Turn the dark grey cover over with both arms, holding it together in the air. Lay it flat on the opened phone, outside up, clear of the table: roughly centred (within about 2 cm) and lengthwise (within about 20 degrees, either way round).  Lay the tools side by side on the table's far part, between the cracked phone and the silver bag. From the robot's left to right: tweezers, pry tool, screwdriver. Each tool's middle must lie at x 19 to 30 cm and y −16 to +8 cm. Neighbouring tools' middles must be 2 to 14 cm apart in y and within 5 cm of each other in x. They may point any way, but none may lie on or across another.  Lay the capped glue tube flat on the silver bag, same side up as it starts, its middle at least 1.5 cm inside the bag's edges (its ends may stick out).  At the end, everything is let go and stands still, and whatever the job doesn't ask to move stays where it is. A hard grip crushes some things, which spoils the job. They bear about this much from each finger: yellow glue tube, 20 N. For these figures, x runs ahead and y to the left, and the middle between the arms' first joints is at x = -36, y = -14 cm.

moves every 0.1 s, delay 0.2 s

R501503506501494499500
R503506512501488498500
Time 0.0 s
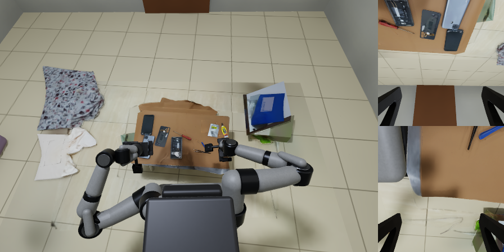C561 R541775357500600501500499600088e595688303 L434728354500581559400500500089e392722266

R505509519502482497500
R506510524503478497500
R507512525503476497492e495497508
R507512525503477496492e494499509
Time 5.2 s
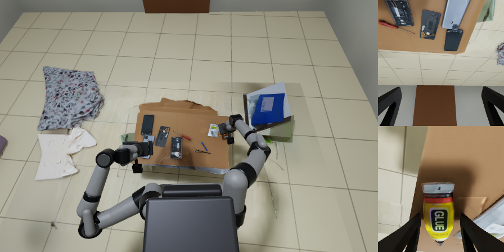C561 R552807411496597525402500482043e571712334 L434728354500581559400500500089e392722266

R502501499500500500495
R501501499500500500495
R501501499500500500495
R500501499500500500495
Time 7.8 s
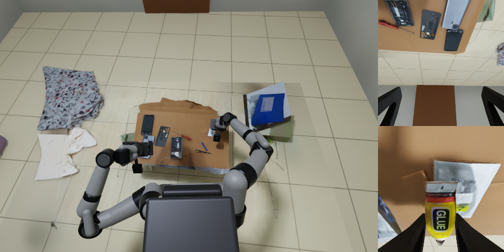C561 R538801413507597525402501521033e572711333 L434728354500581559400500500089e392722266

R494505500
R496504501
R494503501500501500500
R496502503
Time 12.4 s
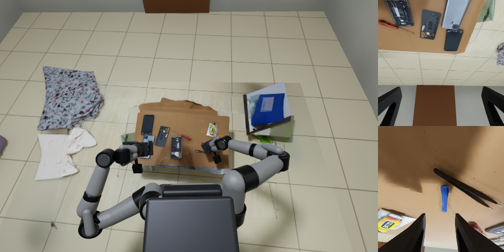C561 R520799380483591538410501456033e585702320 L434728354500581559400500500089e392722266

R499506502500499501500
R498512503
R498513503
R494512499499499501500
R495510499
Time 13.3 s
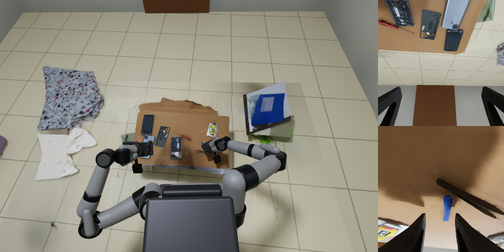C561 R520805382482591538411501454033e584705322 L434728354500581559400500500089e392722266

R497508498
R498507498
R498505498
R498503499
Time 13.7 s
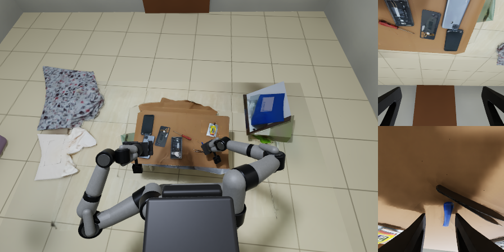C561 R520806382482591538411501454033e583706322 L434728354500581559400500500089e392722266

R498502499
R498502499
R498502499
R499502499
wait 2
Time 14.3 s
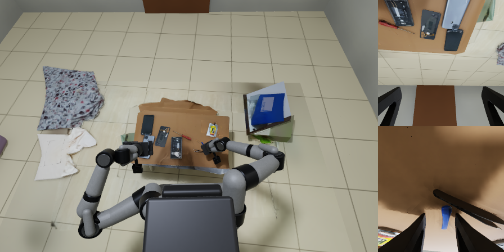C561 R519807381481591537412501453033e583707322 L434728354500581559400500500089e392722266

R500501500500500500495
R500501500500500500495
R500501500500500500490
R501501500500500500490
R502501501500500500490
R503501501500501499490
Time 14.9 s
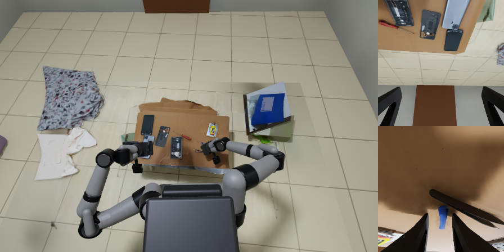C561 R518807381480591537412500453024e583707323 L434728354500581559400500500089e392722266

R503500501500501499490
R503500500500500499492
R502500500500500499495
R502500500500500500495
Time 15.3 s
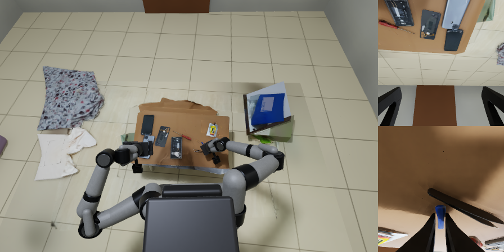C561 R518807381480591537412500453009e583707323 L434728354500581559400500500089e392722266

R502500500500501500495
R502500500500500500495
R500487502500500499505
R497473504
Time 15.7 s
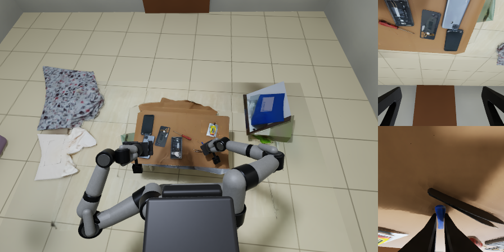C561 R518807381480591537412500453009e583706323 L434728354500581559400500500089e392722266

R488469514500505500500
R477472524501508501500
R474479523501508501500
R470489520500507501500
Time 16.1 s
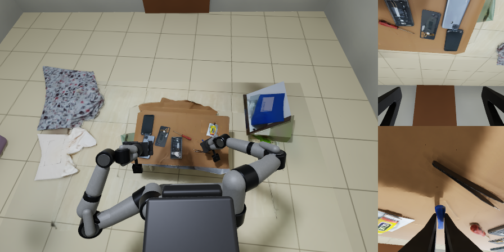C561 R517799386485591539408501460009e581704324 L434728354500581559400500500089e392722266

R470495524500508501500
R467498526500509502500
R474499513499505502500
R475501512499505502500
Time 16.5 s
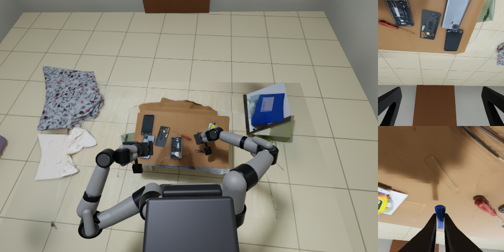C561 R509796395489591541405502470009e576706329 L434728354500581559400500500089e392722266

R474500519499507501500
R467498526500509501500
R471497513500504503500
R472499513499505503500
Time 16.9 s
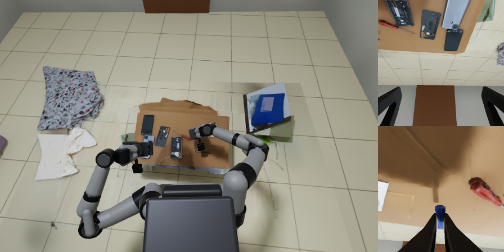C561 R500796405495591542402503481009e567712335 L434728354500581559400500500089e392722266

R475501519499508501500
R467499525499509501500
R469496512500504503500
R474503509500503503500
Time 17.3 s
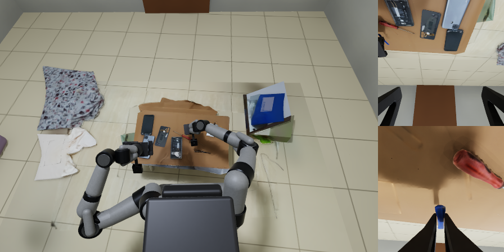C561 R495797412499591542400503491009e558715339 L434728354500581559400500500089e392722266

R481510512499504501500
R480512513499505501500
R475505510500503502500
R480502506
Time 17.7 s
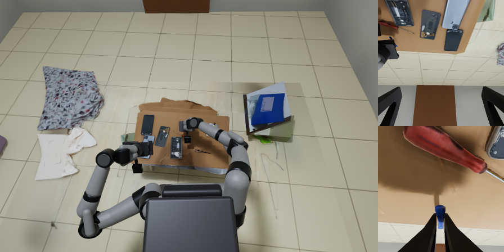C561 R487800418501591541400502499009e547718342 L434728354500581559400500500089e392722266

R487505503
R491506502
R492507501
R491505501
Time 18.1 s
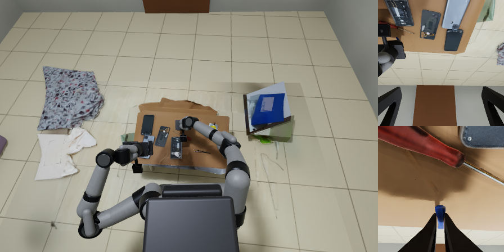C561 R484802420502591542400502501009e540720343 L434728354500581559400500500089e392722266

R490503501
R490502500
R491503500
R491503500
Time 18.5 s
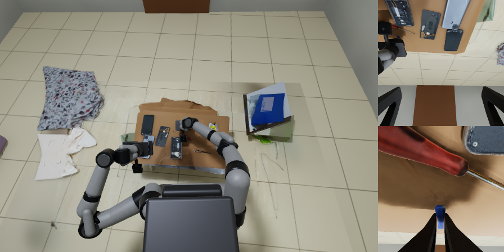C561 R483805421502591542400502501009e538721343 L434728354500581559400500500089e392722266

R492502500
R492499499500499502521
R493498499500499502521
R494497500500499502515
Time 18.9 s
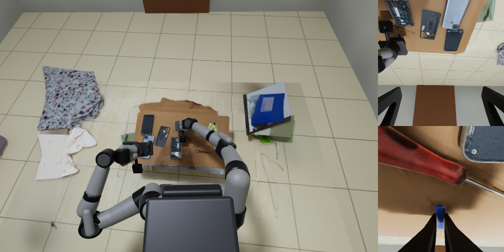C561 R483807421502591541400502501013e536721343 L434728354500581559400500500089e392722266

R494498500
R493497500
R495498499
R496499499
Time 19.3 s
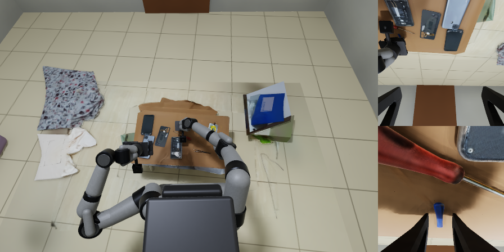C561 R482807421501591541400501501026e536721343 L434728354500581559400500500089e392722266

R498499499
hold
hold
hold
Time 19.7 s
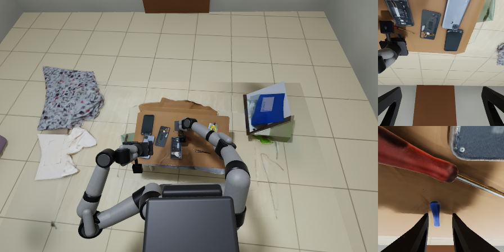C561 R481806421500591542400500500026e536721343 L434728354500581559400500500089e392722266

hold
R502494500
R503488500
R506482498
R510477497
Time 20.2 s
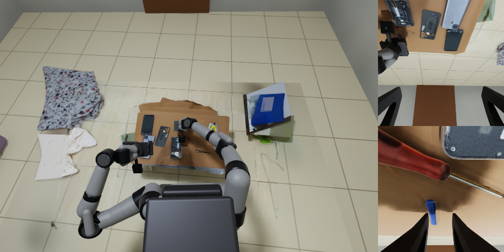C561 R480804420498591541400498500026e538720343 L434728354500581559400500500089e392722266

R513482486501496498500
R517490477501492498500
R519499479500485498500
R518502487500479498500
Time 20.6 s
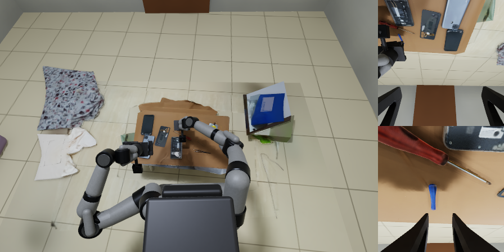C561 R481797414495591542400498492026e546717342 L434728354500581559400500500089e392722266

R513500492502475498506
R508497492502475499506
R507499490501475499506
R508499490501475499500
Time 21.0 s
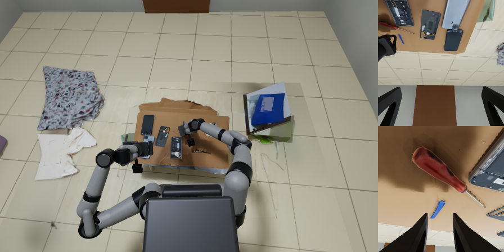C561 R485798408483591538408499461030e553713341 L434728354500581559400500500089e392722266

R509500490501475499505
R509500489501475498500
R508500490502477498500
R509499493502478499500
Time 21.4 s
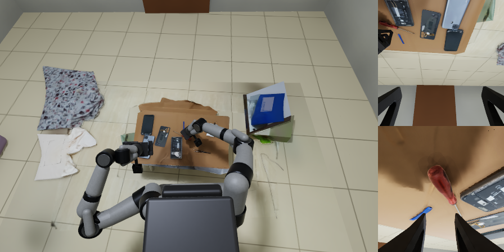C561 R486799402470591529429499430033e554710341 L434728354500581559400500500089e392722266

R508499495501484500500
R508499496501490499500
R505499499502495499500e497490501
R503499502e497491501
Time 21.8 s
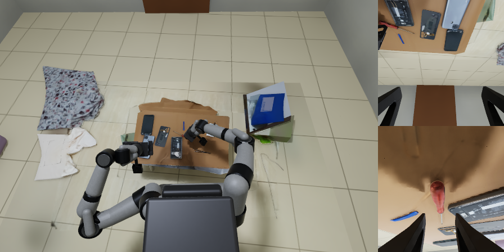C561 R489799399465591522446499416033e555707341 L434728354500581559400500500089e392722266

R501497504
R498496503
R498497503
R499497503
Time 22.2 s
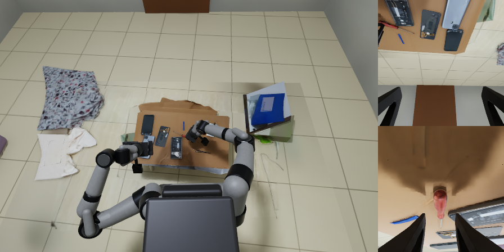C561 R491800398466591522448501414033e554705341 L434728354500581559400500500089e392722266

R498498502
R499499501
hold
hold
hold
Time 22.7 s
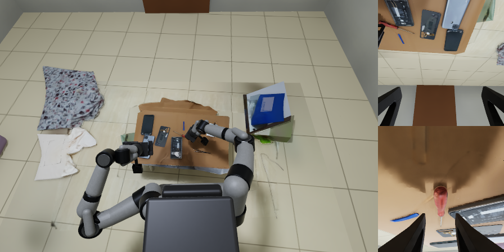C561 R490800398465591522448501414033e554705341 L434728354500581559400500500089e392722266

R498505502
R496510503
R495511501499499501500
R496513497e488502502
R499511498e489499502
R499509498
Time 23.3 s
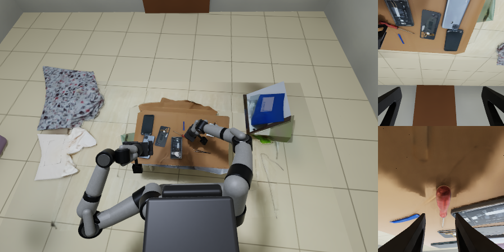C561 R489802400464590522448500415033e551706341 L434728354500581559400500500089e392722266

R497505501
R499505499
R500506498
R500508498e493499501
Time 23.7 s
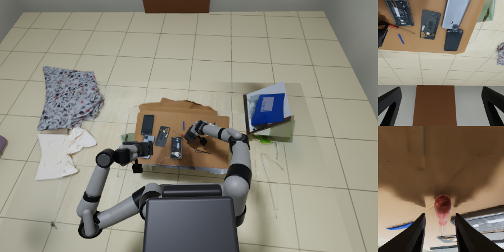C561 R488804400464591522448500414033e549706342 L434728354500581559400500500089e392722266

R501508498e492499501
R500505496
hold
hold
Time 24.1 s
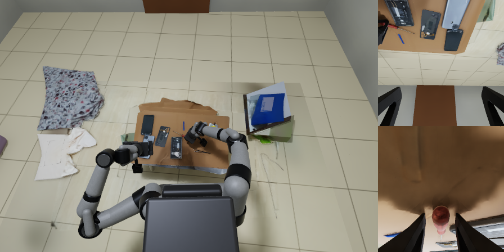C561 R488807399464591521449500414033e547707342 L434728354500581559400500500089e392722266

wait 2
R501501500500499499494
R500500500500499500494
R500500500500500500489
R500500500500500500489
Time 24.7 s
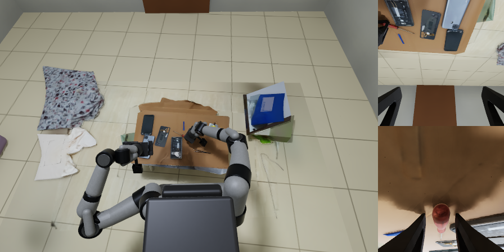C561 R488807400464591521449500414029e547707342 L434728354500581559400500500089e392722266

R502501500500500499489
R501501500500500499489
R500500500500500500491
R500500500500500500492
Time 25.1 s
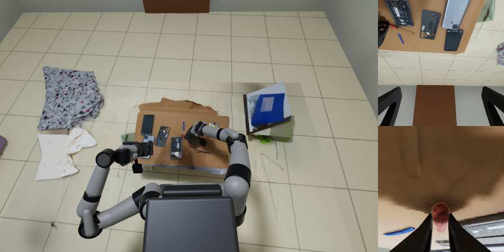C561 R488807400464591521449500414016e547707342 L434728354500581559400500500089e392722266

R501500500500500500495
R501500500500500500495
R501492501500503500504
R500483502500505500500
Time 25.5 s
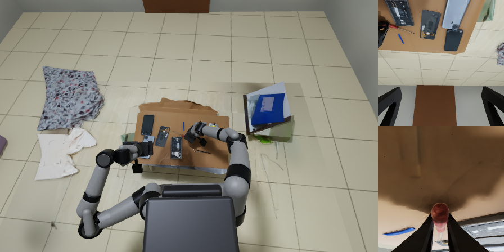C561 R488807400464591521449500414015e547706342 L434728354500581559400500500089e392722266

R502480505501512499500
R503480509501518500500
R504484509500520500500
R506487510500520499500
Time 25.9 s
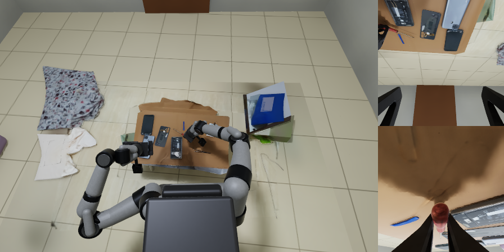C561 R487801400467591525440500420015e549703342 L434728354500581559400500500089e392722266

R506489513500520499500
R504491514500520500500
R505496515500520500500
R505500515500520500500
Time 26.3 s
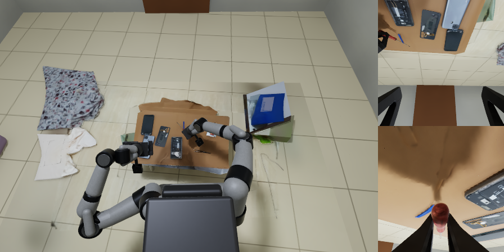C561 R489796405476591534420501440015e552701342 L434728354500581559400500500089e392722266

R503505514500520501500
R503508514500520500500
R501511511499520501500
R500512510499520501500
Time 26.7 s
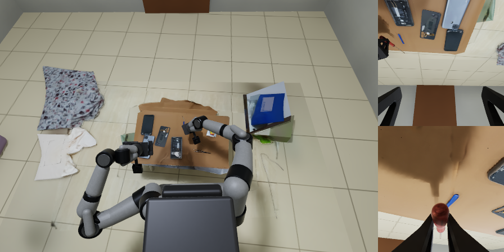C561 R492796412488591540405502467015e551704342 L434728354500581559400500500089e392722266

R500515507499519501500
R500515504499517500500
R499511501499511500500
R499509500499505501500
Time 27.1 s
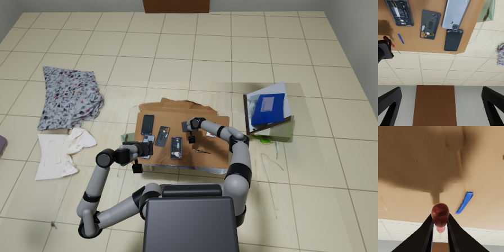C561 R493800416499591542400502493015e549708343 L434728354500581559400500500089e392722266

R499508501
R500508502500502501500
R498507501
R497506502500501501500
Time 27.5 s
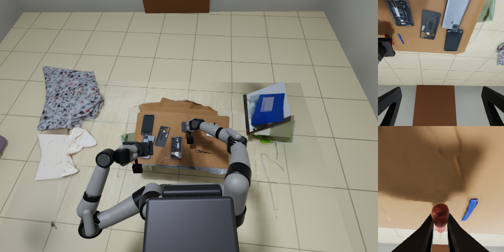C561 R493803417501591541400502498015e547711343 L434728354500581559400500500089e392722266

R498506502
R498506501500501500500
R498505500
R498502500501501501522
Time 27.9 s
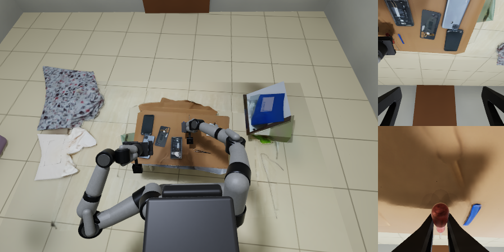C561 R493805417501591541400502499015e546712343 L434728354500581559400500500089e392722266

R499501501501501501522
R500501500500500500516
R501502499
hold
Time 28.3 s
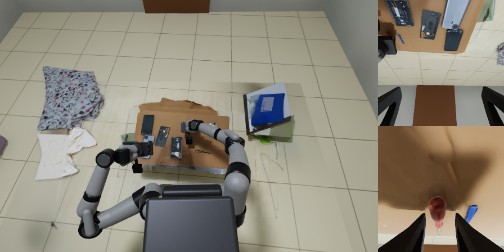C561 R492805417501591542400501500033e545713343 L434728354500581559400500500089e392722266

hold
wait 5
R500494500
R500488500
R501480499
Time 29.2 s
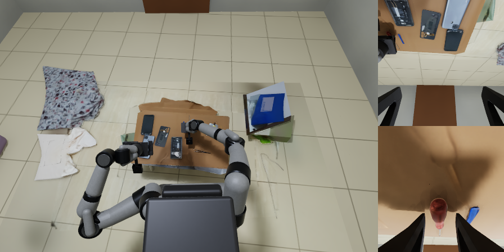C561 R492805417501591542400501499034e546712343 L434728354500581559400500500089e392722266

R504474500
R510477491501494500500
R515483483500487500500
R521494476499481499500
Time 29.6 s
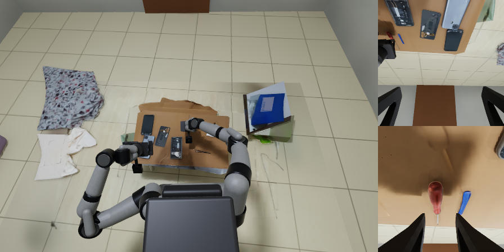C561 R491798416499591542400500498034e549709342 L434728354500581559400500500089e392722266

R523498477500478499500
R521500476501476499500
R519500475501476500500
R519501475500476500500
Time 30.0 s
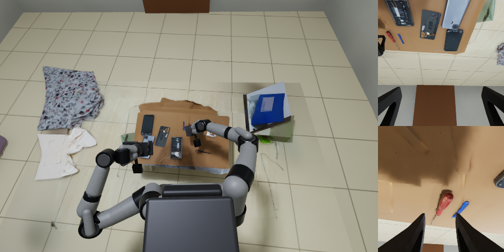C561 R498796405486591539406500466034e559702339 L434728354500581559400500500089e392722266

R519501475500476499500
R519500475500476499500
R518500474500476500500
R518500475500476500500
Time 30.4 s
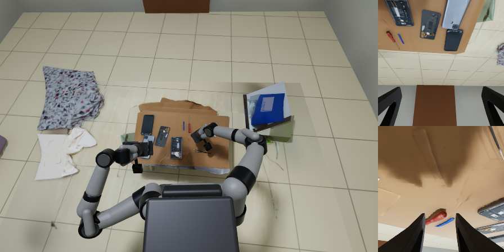C561 R504797396475591533420501439034e565697336 L434728354500581559400500500089e392722266

R518500475501476500500
R517500474500476500496
R517500474500476500500
R516500477500478500500
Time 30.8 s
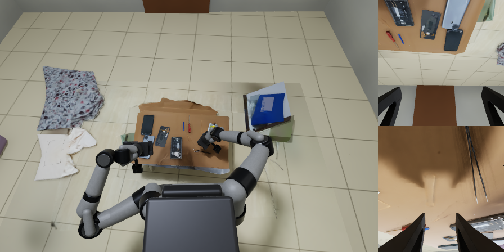C561 R511799384465591521450501414034e569693332 L434728354500581559400500500089e392722266

R515500478500480501500
R512500482500486501500e493484499
R512500484500491500500e490482500
R505497495501496500500
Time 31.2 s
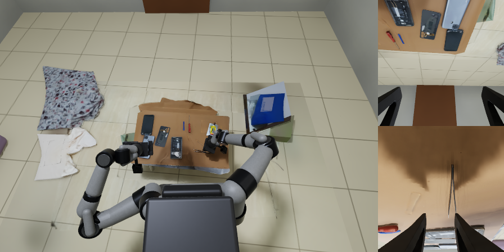C561 R517800374459591511475500403032e571690330 L434728354500581559400500500089e392722266

R496493503
R497497501
R498498500
R499498501
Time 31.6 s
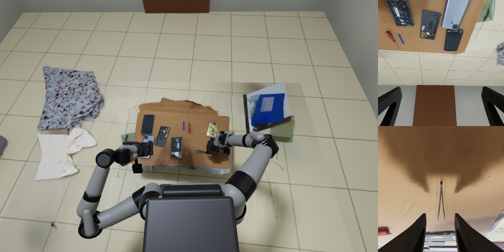C561 R519800372460591510478501402032e569687330 L434728354500581559400500500089e392722266

R499498501
R499498500
hold
hold
hold
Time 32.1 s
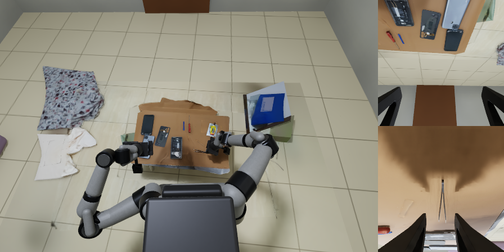C561 R519799373460591510478502402032e569687330 L434728354500581559400500500089e392722266

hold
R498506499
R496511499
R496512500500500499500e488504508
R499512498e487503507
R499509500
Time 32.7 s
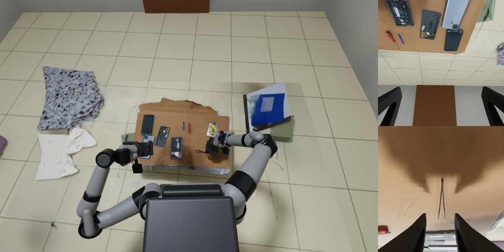C561 R518801372459591510479501402032e568687331 L434728354500581559400500500089e392722266

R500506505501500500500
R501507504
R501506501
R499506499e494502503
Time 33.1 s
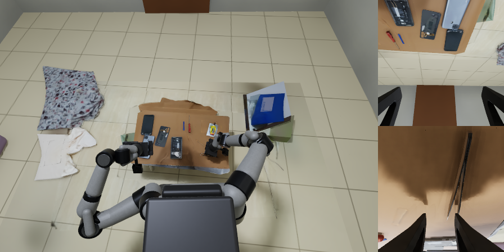C561 R518804372460591509479501402032e565688333 L434728354500581559400500500089e392722266

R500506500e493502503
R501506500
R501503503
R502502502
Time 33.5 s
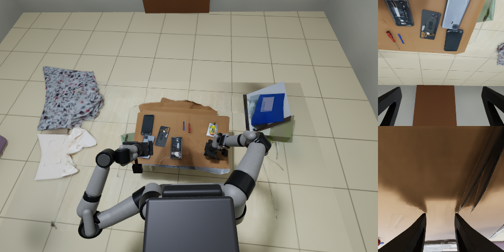C561 R517806371459591508479499402032e564690334 L434728354500581559400500500089e392722266

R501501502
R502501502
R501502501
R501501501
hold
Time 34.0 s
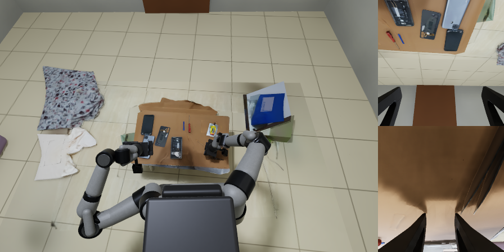C561 R517806372459591509479500402032e563689334 L434728354500581559400500500089e392722266

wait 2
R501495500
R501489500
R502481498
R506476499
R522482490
